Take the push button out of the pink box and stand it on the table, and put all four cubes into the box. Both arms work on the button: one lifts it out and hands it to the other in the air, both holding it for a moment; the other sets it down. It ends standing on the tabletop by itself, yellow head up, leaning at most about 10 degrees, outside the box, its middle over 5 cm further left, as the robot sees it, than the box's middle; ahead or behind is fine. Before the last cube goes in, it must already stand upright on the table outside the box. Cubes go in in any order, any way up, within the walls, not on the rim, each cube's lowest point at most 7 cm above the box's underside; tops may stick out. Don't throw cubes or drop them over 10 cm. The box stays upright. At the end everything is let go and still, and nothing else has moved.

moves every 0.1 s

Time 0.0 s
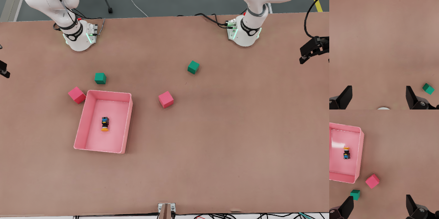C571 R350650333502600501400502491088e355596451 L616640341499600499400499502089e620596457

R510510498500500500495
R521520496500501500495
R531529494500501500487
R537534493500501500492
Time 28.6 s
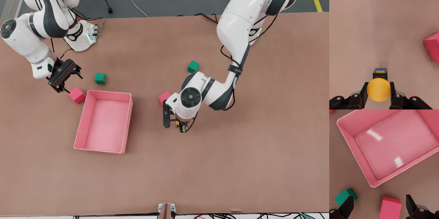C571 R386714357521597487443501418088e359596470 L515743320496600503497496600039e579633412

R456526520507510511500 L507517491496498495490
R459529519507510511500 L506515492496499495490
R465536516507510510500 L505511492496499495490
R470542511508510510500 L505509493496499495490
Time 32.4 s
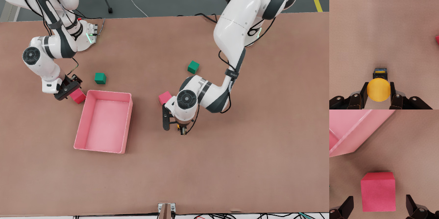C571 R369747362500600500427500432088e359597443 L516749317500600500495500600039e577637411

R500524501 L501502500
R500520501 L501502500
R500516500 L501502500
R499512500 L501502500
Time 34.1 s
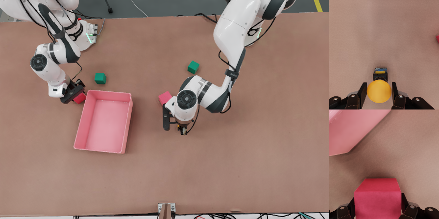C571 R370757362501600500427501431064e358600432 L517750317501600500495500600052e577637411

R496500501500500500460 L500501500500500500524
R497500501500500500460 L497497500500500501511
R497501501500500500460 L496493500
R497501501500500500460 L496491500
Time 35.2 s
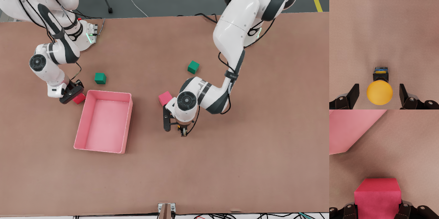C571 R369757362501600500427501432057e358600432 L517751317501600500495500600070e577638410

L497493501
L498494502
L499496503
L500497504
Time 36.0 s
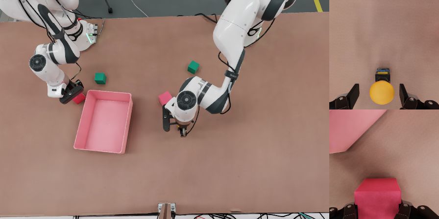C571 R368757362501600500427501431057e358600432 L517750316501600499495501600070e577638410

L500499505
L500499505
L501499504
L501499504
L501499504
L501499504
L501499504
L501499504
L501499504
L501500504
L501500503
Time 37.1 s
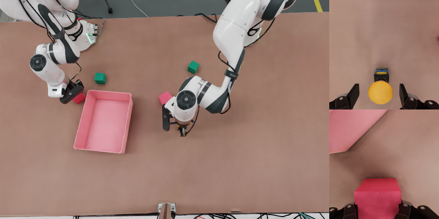C571 R369757362501600500427500431057e358600432 L516749317501600500495500600070e577637411

L501500502
L501500502
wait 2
R500483501 L501486501
R500468501 L501472501
R500445501 L502451501
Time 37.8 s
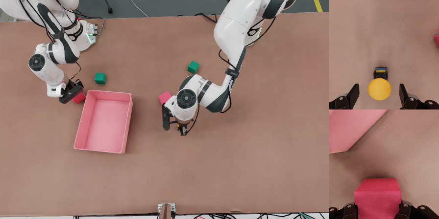C571 R368756363501600501427502432057e358599435 L516746317501600500495500600070e578635412

R501424500 L502435500
R502410496498497501490 L513429501
R503427497498497502490 L512450500
R504428497498495501490 L521454500
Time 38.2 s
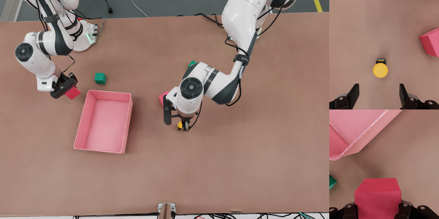C571 R369736362500600501428501431057e360596452 L518725318500600500494500600070e582627416

R509443490499492501490 L531472502
R513450480500489500490 L540480504
R517455471500487500490 L547485505
R513468476501490500490 L537490504499503499500
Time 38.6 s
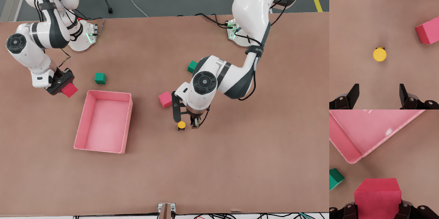C571 R373722357500600499435499424057e361595460 L528718320500600502493498600070e587620419

R515478471501489500490 L538494504498503499500
R518486466502488500490 L539497504498503500500
R522491458502486500490 L544500503498504500500
R518495464502489501490 L537500501497503500500
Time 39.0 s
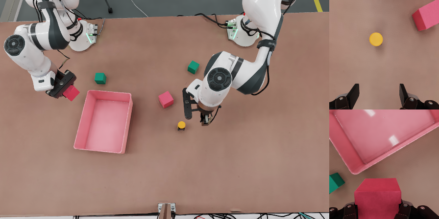C571 R379718350502600498444499417057e361596456 L539717323500600503493497600070e593614423

R518497461502489502490 L539499501497503500500
R517498459502488502490 L541498501497503500500
R519497454502486502490 L546498501497503500500
R515496462502489502490 L538498499497503500500
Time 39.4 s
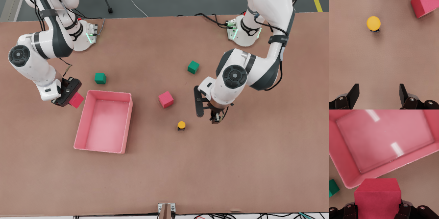C571 R386718340503600498454500411057e361597446 L550717325500600503493497600070e598610427

R515497460502489503490 L539497500497503500500
R516497458502488503490 L541497500497503499500
R519496453501486503490 L545497501497503499500
R515495461501489502490 L537497498496503500500
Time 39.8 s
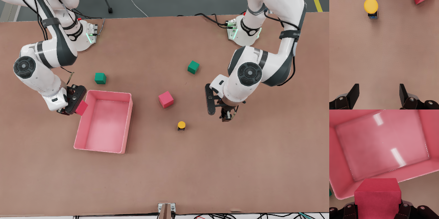C571 R392718331502600499465500406057e362599435 L561716328500600503493497600070e602607430

R515500459501488502490 L539496499496503500500
R515504458501487503490 L541496499496503500500
R518507454501486503490 L547496500497503500500
R514505462501489503490 L538497498497503500500
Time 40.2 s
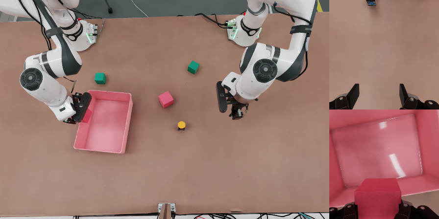C571 R398720321502600499476500403057e363603426 L572716330500600503493497600070e607604434

R513513464501489502490 L540496499497503500500
R510520465501488502490 L541496499497503500500
R510526464501487502490 L546496500497503499500
R507520469500490502490 L537496498496503499500
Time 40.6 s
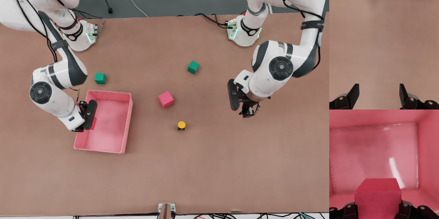C571 R403727315502600501487501401057e364609416 L583715332500600503493497600070e610602438

R506525473500494502490 L539495498496503499500
R503530476499497502490 L541495499496503500500
R502535478499498502490 L547495499497503500500
R500525481 L538495497497503500500
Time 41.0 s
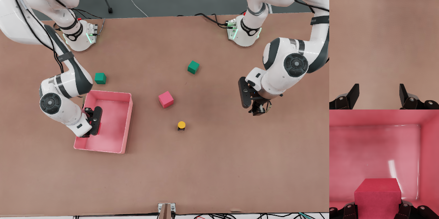C571 R405738311502600502491502400057e365615408 L594715334499600503493497600070e614600441

R498524483 L539495498496503500500
R496523484498500502490 L540495498496503499500
R494522485497500503490 L543495499496503499500
R494518487498501503490 L537495498497502499500
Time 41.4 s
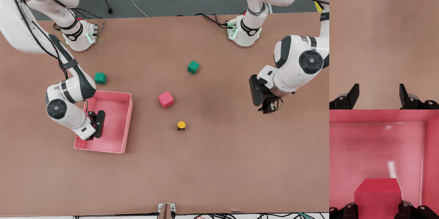C571 R406745310502600502492502400057e365618404 L603715336499600503493497600070e616599444

R494515488498501503490 L534494497497502499500
R495511488498501503490 L529495496497503499500
R495509487498501503490 L526495495497503499500
R495507487498502503490 L524496495497503499500
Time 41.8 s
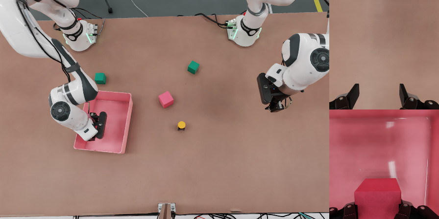C571 R406752311502600502493503400057e365621402 L612714338499600503493497600070e618598446

R494505487498502503490 L522496494497503499500
R494504487497502503490 L520496494497503499500
R494502487497501502490 L516495493496503499500
R495502487498501502490 L513495493496503499500
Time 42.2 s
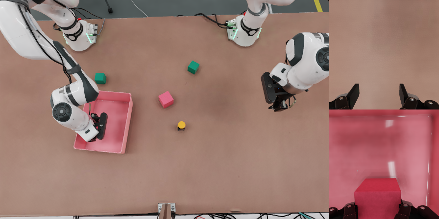C571 R406754310502600502493502400057e366622400 L615714338499600503493497600070e619598447

R494504488498501503490 L510496492496503499500
R494505488498501503490 L509496492497503499500
R494504488498501503490 L509496492497503499500
R494502488498501502490 L509496491497502499500
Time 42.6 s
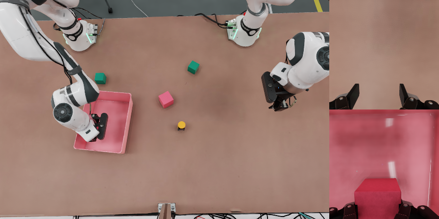C571 R406755310502600502493502400057e366623400 L615714339499600503493497600070e619598447

R494501488498502502490 L509496491497502499500
R494501488498502502490 L509496491497502499500
R495501488498502502490 L508496491497502499500
R495501488498501502529 L508496491497502499500
R495501488498501502529 L507496492497502499500
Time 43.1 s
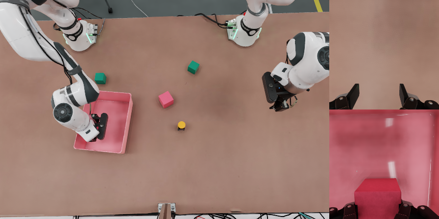C571 R406755310502600502493502400060e366623400 L616714338499600502493498600070e620598447

R494501488498501502529 L506497493498502499500
R494501488498501502522 L506497494498502499500
R494499488498501503509 L506497494498502499500
R494498488498501503500 L506497494498502499500
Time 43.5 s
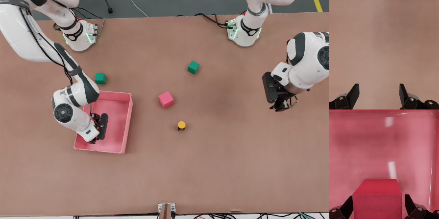C571 R406757310502600502493502400085e366623399 L616714338499600502494498600070e620598447

R495497488498501503500 L506497494498502499500
R495497488498502503500 L506497494498502499500
R494497488498502503500 L504497495
R494497488498501502500 L503498496
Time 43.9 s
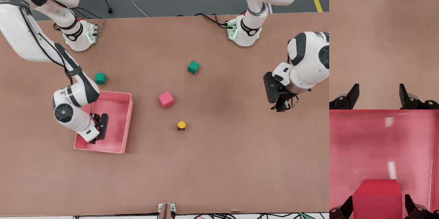C571 R406757310502600502493502400085e366623399 L617713337500600500495500600070e620598447

R494497488498501502500 L501499497
R494497488498501502500 L500499498
R494497488498501502500
R494497488498501502500
R494497488498501502500
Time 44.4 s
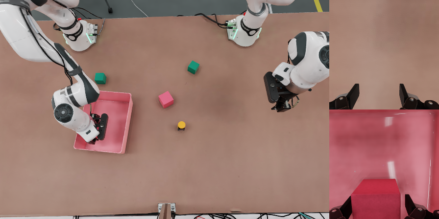C571 R406756309502600501493501400085e366624399 L617713337500600500495500600070e620598447

R495497490
R497498493
R498500497
hold
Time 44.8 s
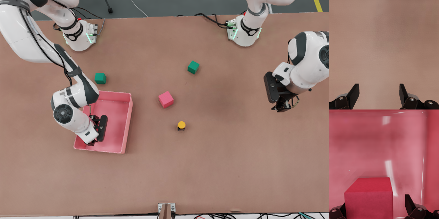C571 R405756307501600500492500400085e366624399 L617713337500600500495500600070e620598447

hold
hold
hold
hold
hold
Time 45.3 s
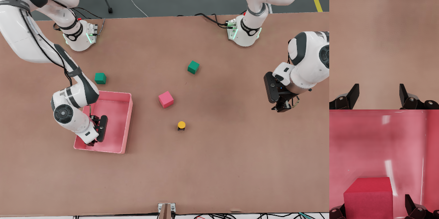C571 R405756307500600500492500400085e366624399 L617713337500600500495500600070e620598447

hold
hold
hold
hold
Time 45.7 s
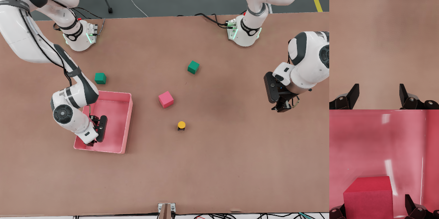C571 R404756307500600500491500400085e366624399 L617713337500600500495500600070e620598447

hold
hold
R502484501
R502469501
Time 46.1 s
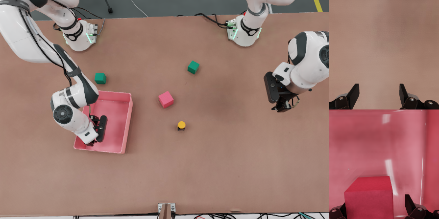C571 R405755307500600500492500400085e366623399 L617713337500600500495500600070e620598447

R501447502
R499429505
R498420517
R498418529
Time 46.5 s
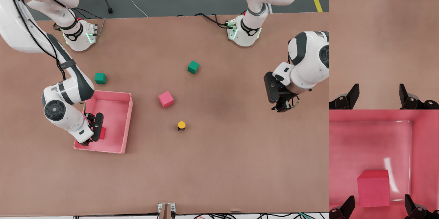C571 R404737306499600500491500400085e365618405 L617713337500600500495500600070e620598447

R499436543501499498500
R499454554
R498470560501497498500
R497483548501497498500
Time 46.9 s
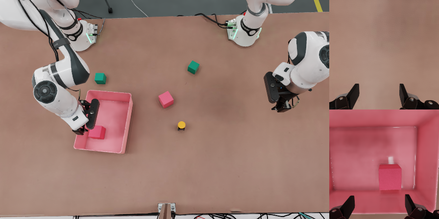C571 R404723316498600500492500400085e364608417 L617713337500600500495500600070e620598447

R496490549500498498500
R496494551500498497500
R497495555500498496500
R497495545499498496500
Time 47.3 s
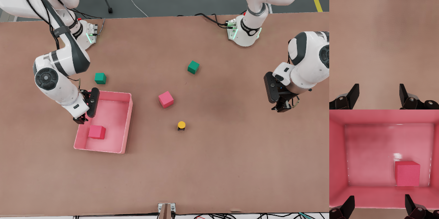C571 R403722328497600502493502400085e364603427 L617713337500600500495500600070e620598447

R496494546498498497500
R496494548498498497500
R496495554498498497500
R497496544498499497500
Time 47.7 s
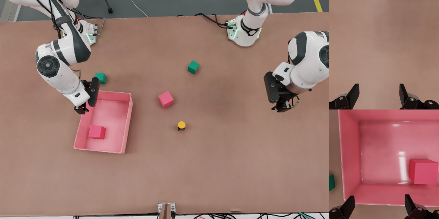C571 R402721340497600503495502400085e364599436 L617713337500600500495500600070e620598447

R496495546497499497500
R496495548497499496500
R496496553497498496500
R496495543497499497500
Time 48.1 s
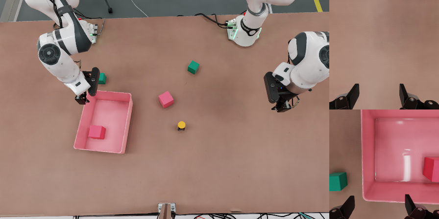C571 R401722350497600503495503400085e364597445 L617713337500600500495500600070e620598447

R497495544497499497500
R498496546497499497500
R499498552497498496500
R499498542496498496500
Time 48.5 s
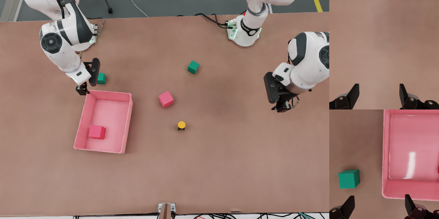C571 R400722363497600504496504400085e364596457 L617713337500600500495500600070e620598447

R498503542496498496500
R497508543496499496500
R497514547496499496500
R498511537496499496500
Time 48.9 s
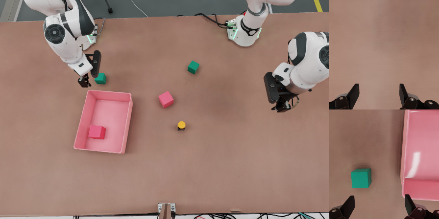C571 R399725375497600503497503400085e364596466 L617713337500600500495500600070e620598447

R498516534496499496500
R499521532496499496500
R499526532497499496500
R499529528497498496500
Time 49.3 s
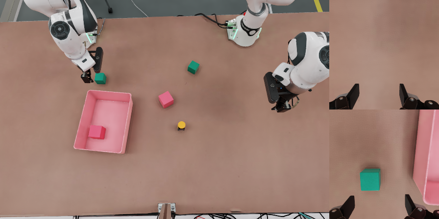C571 R398732383497600503498503400085e363596470 L617713337500600500495500600070e620598447

R499527523497499496500
R500524517497499496500
R501521513498499496500
R503516509498500496500
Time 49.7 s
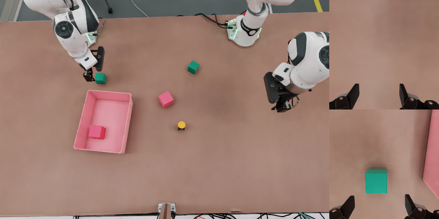C571 R397739388497600501499501400085e364596470 L617713337500600500495500600070e620598447

R503514507499500496500
R504513506499500496500
R503513506499500496500
R503513506499500496500
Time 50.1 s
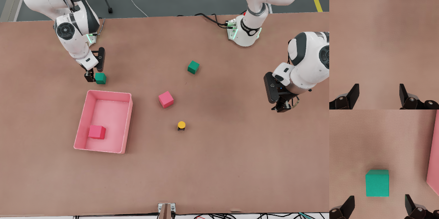C571 R397742389497600501500501400085e364596467 L617713337500600500495500600070e620598447

R503513506499501497500
R503513506499501497500
R503511506499501497500
R502508504499501497500
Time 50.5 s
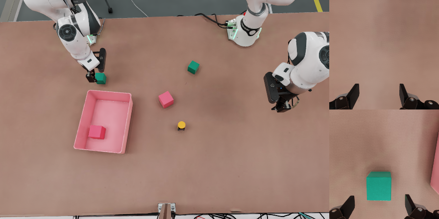C571 R397745390497600502501502400085e365596464 L617713337500600500495500600070e620598447

R501505503498501497500
R500503503498502497500
R500502503498502497500
R500502503498502497500
R500502503498502497500
R500502503498501497500
R500502503498501497500
R500502503498501497500
R500502503498501497500
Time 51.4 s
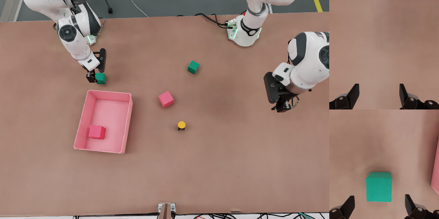C571 R397745390498600501501501400085e365596463 L617713337500600500495500600070e620598447

R500502503498501497500
R500501503
R499500502
R499498501
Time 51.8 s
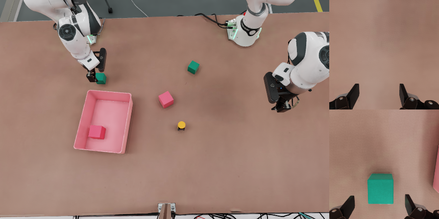C571 R398747391500600500500500400085e365596464 L617713337500600500495500600070e620598447

R499497499
R499497499
R498497499
R498497499
R498497499
R498497499
R498497499
R498497499
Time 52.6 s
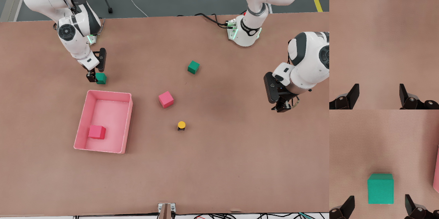C571 R398747391500600500500500400085e365596464 L617713337500600500495500600070e620598447

R499497499
R499498500
R499498500
R499498500
R501508499500501501500
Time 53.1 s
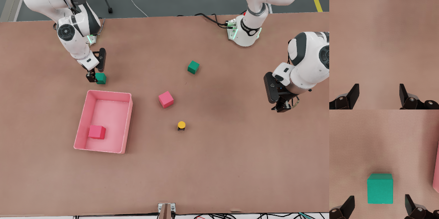C571 R398747391501600500500500400085e365596463 L617713337500600500495500600070e620598447

R502517499
R502521499
R503526500
R503527500
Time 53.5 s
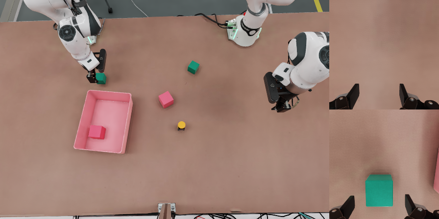C571 R397749390501600498500498400085e365596461 L617713337500600500495500600070e620598447

R503526499
R502523499
R503520498
R504518498
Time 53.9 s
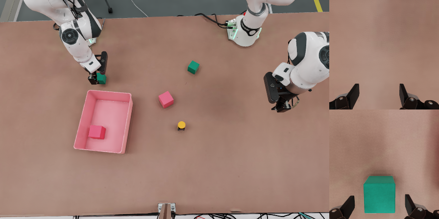C571 R397755391500600499500499400085e367596452 L617713337500600500495500600070e620598447

R504517498
R505516497
R505514497
R506512497
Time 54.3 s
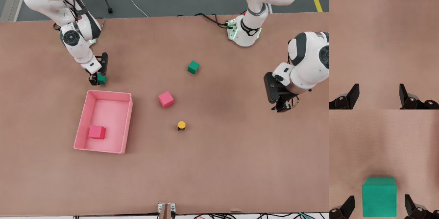C571 R397757391500600499500499400085e367597448 L617713337500600500495500600070e620598447

R506509497
R506507497
R506506497
R506506497
R506506497
